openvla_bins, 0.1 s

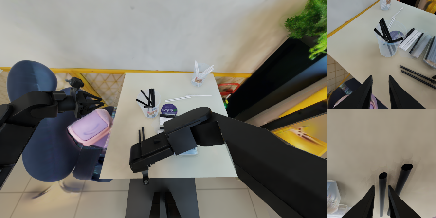R -102 260 579, -7 25 97, -98 16 -11, 21. L -277 -31 452, 61 -10 79, 61 70 -38, 25. Base. Camera 654, 3 -50 -87

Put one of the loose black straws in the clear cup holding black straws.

128 127 130 129 128 129 51 128 128 128 128 128 128 66 128 128 128
